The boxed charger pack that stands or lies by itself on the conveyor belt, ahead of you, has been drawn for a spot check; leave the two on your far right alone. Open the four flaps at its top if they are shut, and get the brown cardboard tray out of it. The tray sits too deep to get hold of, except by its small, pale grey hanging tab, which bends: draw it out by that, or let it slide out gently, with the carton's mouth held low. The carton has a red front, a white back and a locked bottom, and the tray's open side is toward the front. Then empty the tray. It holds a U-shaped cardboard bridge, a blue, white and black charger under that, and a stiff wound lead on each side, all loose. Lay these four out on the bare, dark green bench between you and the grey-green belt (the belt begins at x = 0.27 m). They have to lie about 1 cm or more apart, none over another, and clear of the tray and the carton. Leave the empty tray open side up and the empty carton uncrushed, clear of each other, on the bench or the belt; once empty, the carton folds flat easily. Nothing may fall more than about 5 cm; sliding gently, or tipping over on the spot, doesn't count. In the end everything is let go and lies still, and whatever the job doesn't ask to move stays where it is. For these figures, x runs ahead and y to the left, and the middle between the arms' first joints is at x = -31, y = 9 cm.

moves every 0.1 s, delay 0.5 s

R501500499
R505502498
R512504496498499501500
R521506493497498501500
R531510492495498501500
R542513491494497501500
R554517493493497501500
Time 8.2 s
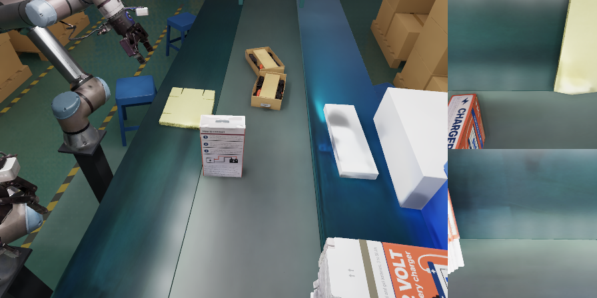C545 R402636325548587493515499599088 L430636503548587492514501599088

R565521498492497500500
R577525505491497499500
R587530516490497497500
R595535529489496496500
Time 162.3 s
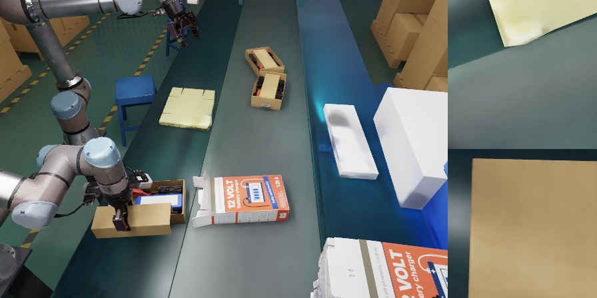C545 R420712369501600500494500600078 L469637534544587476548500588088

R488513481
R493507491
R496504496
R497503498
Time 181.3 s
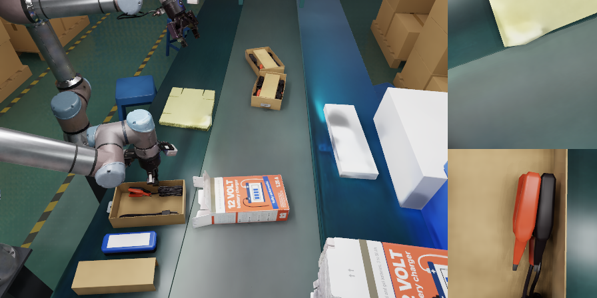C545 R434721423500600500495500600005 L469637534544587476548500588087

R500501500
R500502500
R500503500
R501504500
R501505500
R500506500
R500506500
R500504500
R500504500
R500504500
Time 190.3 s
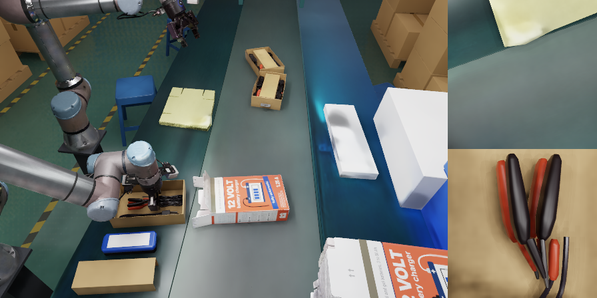C545 R434736413500599513495487599053 L469637534544587476548500588087

R498503500
R498503500
R498502500
R498502500
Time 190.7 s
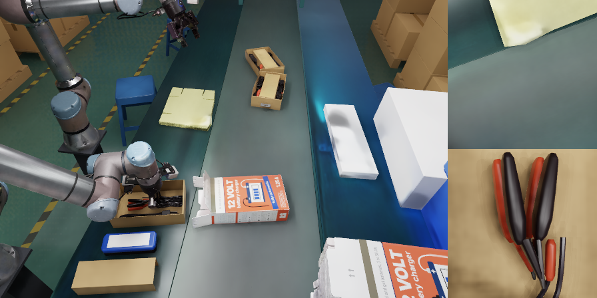C545 R434736413500599513495487599042 L469637534544587476548500588087

R498480500494500500490
R498457500488500500490
R499441511486500500490
R502430522486500499490
R503432541490500499490
R504437555494500499490
R503453548497500499490
R502469536
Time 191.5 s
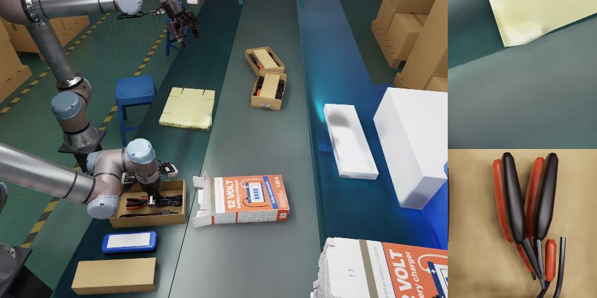C545 R434731413500600508495492600042 L469637534544587476548500588087

R500482521
R500492511
R500496505
R500498503
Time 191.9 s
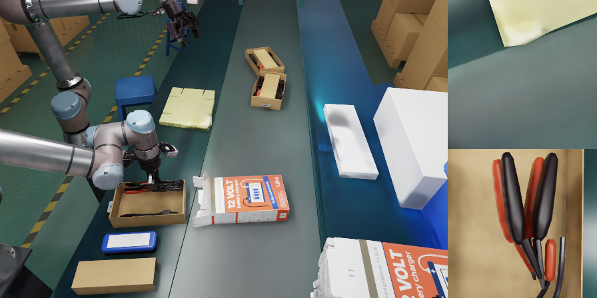C545 R435716423500600500495500600042 L469637534544587476548500588087

hold
hold
hold
hold
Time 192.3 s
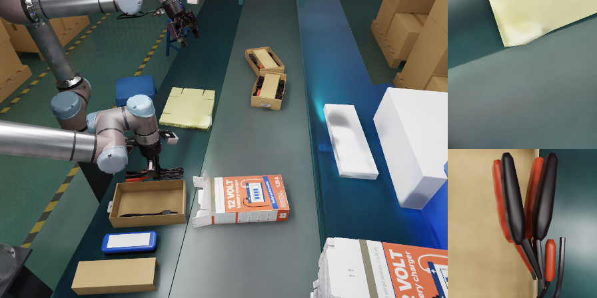C545 R435712428501600499495501600042 L469637534544587476548500588087

hold
R503506511
R510519543
R516537585
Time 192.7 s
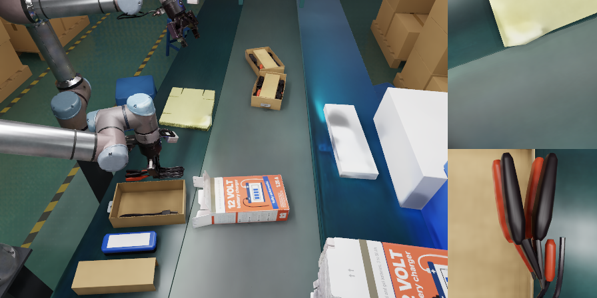C545 R435711428500600499495501600042 L469637534544587476548500588087

R515557624
R511550608
R503557615
R497550595
R495538570
R496525545
R497514525
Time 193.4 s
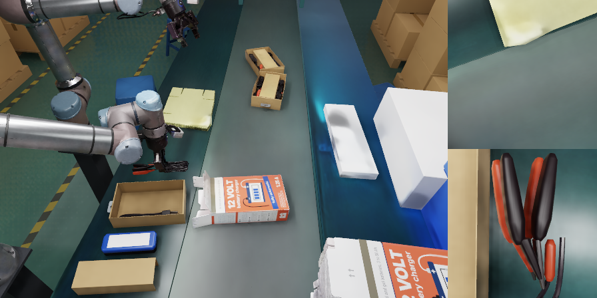C545 R439720448500600499495501600042 L469637534544587476548500588087

R499507513
R499503506
R500501503
hold
